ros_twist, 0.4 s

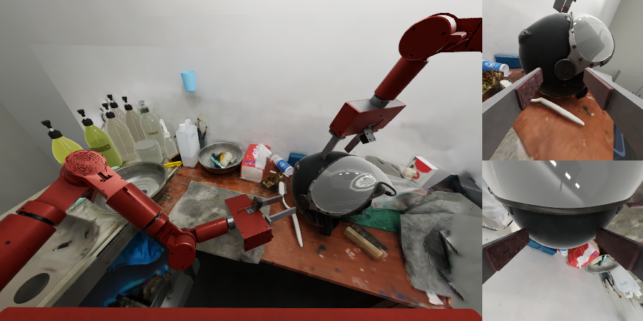R 537 -303 251, 23 11 -97, -37 93 2, 94. L 426 -136 127, 37 -93 -1, -90 -36 25, 58. Base. Head 0 38. Camera 108 0 541, 79 0 -61, 0 -100 0

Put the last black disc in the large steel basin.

right_twist: {linear: {x: 0.000, y: 0.000, z: 0.000}, angular: {x: 0.00, y: 0.00, z: 0.00}}
right_gripper: {position: 0.094}
left_twist: {linear: {x: 0.018, y: -0.077, z: -0.011}, angular: {x: -0.02, y: 0.01, z: 0.05}}
left_gripper: {position: 0.058}
cmd_vel: {linear: {x: 0.000, y: 0.000}, angular: {z: 0.000}}
head: {pan: 0.00, tilt: 0.00}
